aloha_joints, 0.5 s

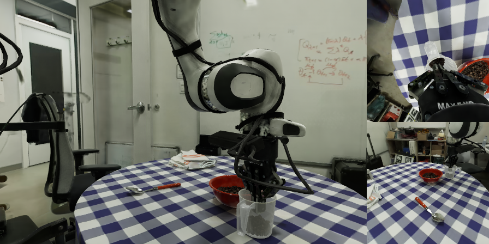R joints -9 27 -11 -125 9 152 -2, 518 -202 58, -1 0 -100, 42 91 -1, 6. Camera 40 -391 294, 75 65 -8, 66 -76 0
[-0.164, 0.477, -0.194, -2.185, 0.160, 2.654, -0.028, 0.07]

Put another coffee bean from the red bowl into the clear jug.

[-0.171, 0.451, -0.184, -2.196, 0.161, 2.652, -0.029, 0.00]
